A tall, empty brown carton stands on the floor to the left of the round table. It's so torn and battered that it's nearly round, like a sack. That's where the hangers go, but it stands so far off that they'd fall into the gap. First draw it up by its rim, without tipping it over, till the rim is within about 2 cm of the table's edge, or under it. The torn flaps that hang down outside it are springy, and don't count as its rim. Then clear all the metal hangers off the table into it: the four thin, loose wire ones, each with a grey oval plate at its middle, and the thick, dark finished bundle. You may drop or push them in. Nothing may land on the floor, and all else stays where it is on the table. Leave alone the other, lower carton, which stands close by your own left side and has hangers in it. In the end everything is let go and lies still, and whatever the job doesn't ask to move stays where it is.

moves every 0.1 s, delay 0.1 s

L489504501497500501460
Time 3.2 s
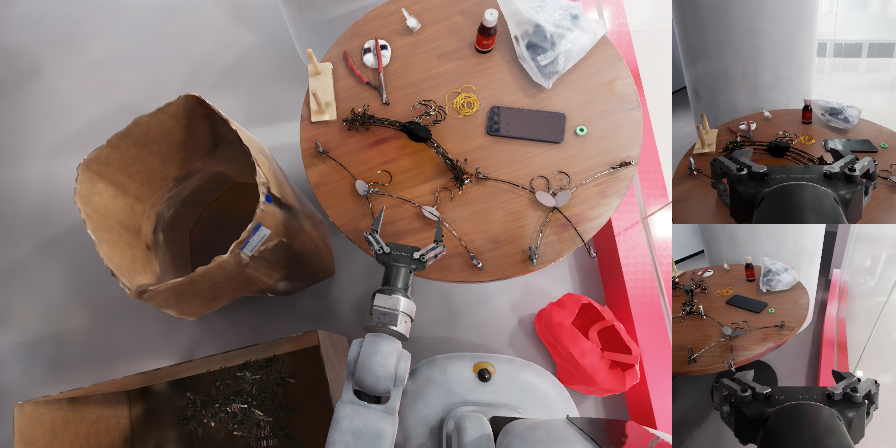C572 R642713281480561576596499526102e632671136 L509708320521526594598498479102e468686160

L479507502494501502460
L462510505491501503463
L451513506489502504482
L441517508487502506493
L437520508485502506500
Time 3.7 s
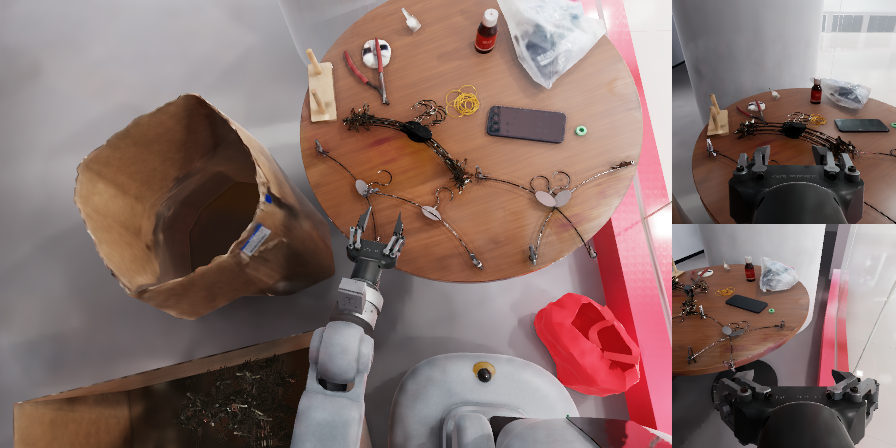C572 R642713281480561576596499526102e632671136 L493714321522542588597498476057e459683164

L435519508485501506500e449476529
L434520508485501506500e445467531
L434523507484502506500
L434525506484501506500
L434526507485500505500e458458536
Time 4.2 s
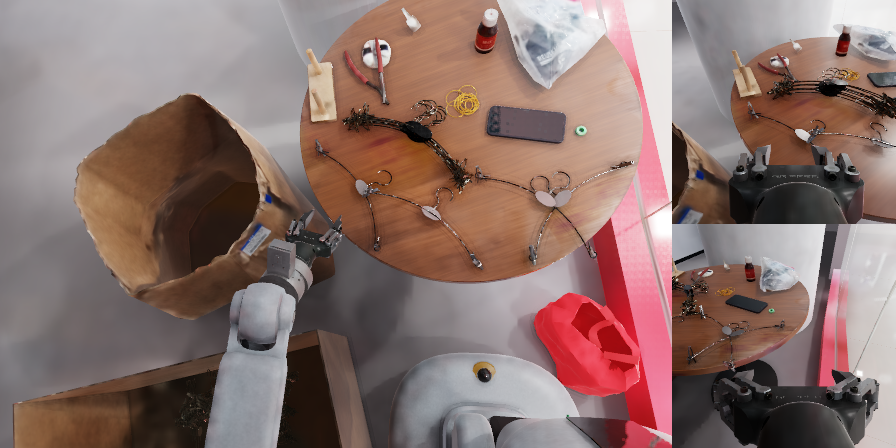C572 R642713281480561576596499526102e632671136 L463725325521566572596500472056e436671179

L435527507486501505500e458451539
L434531505486501506500
L436533503486501505500
L437533505486501504500e477453552
L435534506487500504500e482455557
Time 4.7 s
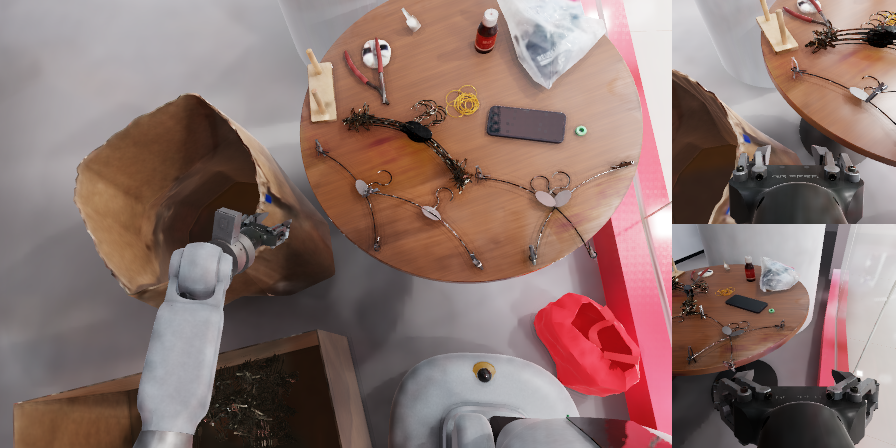C572 R642713281480561576596499526102e632671136 L434739328518583553595499469056e420653198

L437533503489500506500
L445531500490499505500
L463522502493499502500
L474515503495499501500
L485507501e502503510
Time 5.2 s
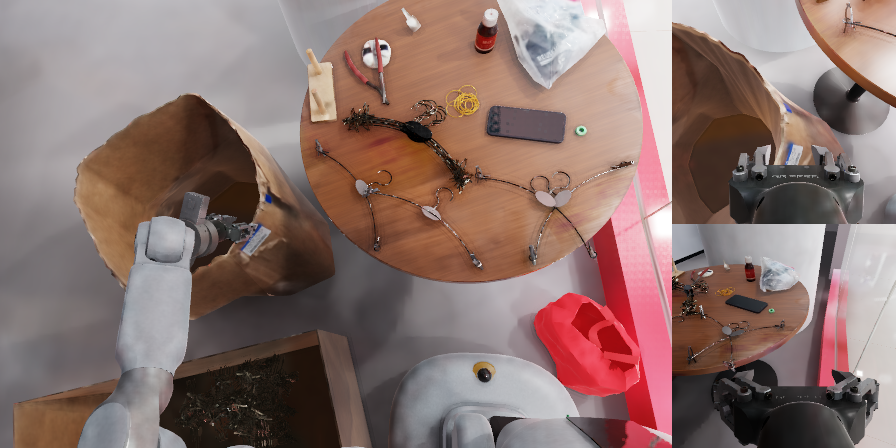C572 R642713281480561576596499526102e632671136 L411752330514591538594500467056e417648217

L494502500e499497504
L497500499
hold
hold
L501505504500500497500
L503511507500499494500
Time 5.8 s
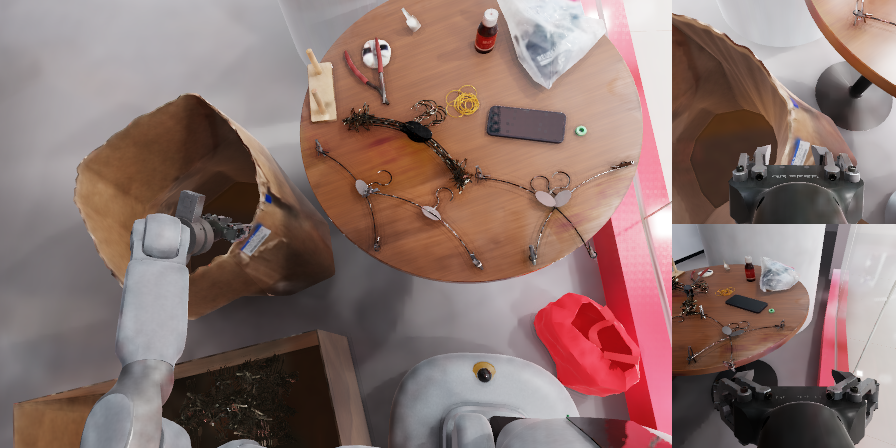C572 R642713281480561576596499526102e632671136 L409754330514592537595499467056e418650220

L505520510500499490500
L505524512500499488500
L504527513499498489500
L504529513499498491500
L505528512499498494500
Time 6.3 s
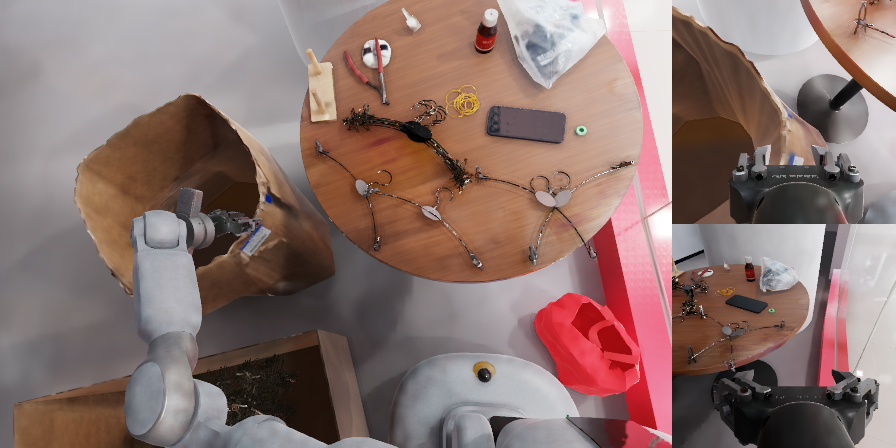C572 R642713281480561576596499526102e632671136 L413764336530588537593482467056e425661232

L505528509499498497500
L504521507
L504517504
L501509502500500500460
L501504500500500500460
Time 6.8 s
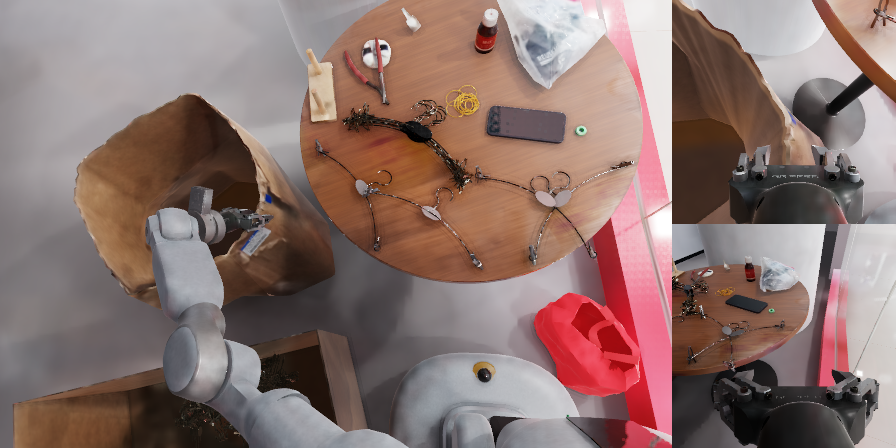C572 R642713281480561576596499526102e632671136 L415774341533587537592479468051e434668244

L500501499500500500460
L502500499500500500473
L504499500500500499485
L505499500499500499487
L504500500499500499487
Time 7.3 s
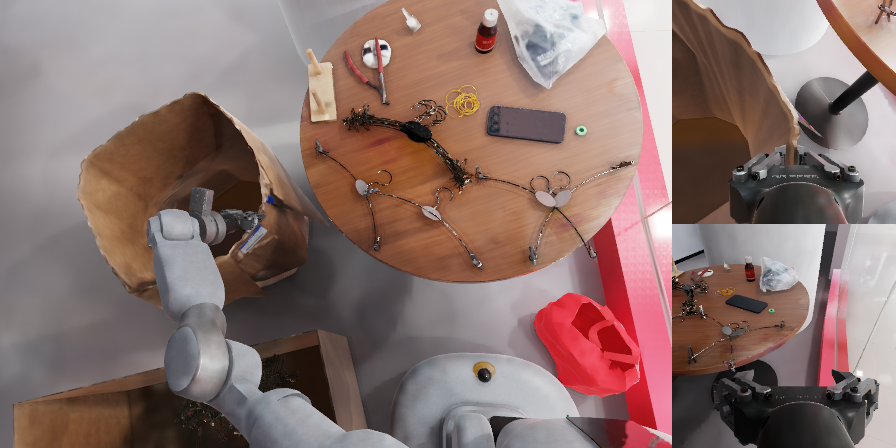C572 R642713281480561576596499526102e632671136 L415775341532587537593480469014e434668244

L503500500500501499487
L507492499
L512485499
L520483499
L526486499501500500490
